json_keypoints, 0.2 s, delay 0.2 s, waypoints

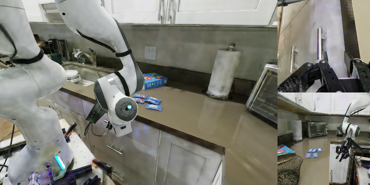R 296 9 -3, 30 72 -62, 75 22 62, 33. Camera -19 -499 430, 63 64 -44, 72 -70 2
{"arm": {"points": [259.2, -77.8, 71.4, 275.5, 3.0, -19.8, 315.7, 14.8, 13.5]}}

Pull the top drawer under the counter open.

{"arm": {"points": [270.7, -64.5, -7.1, 289.9, 17.9, -96.2, 329.2, 28.6, -62.1]}}
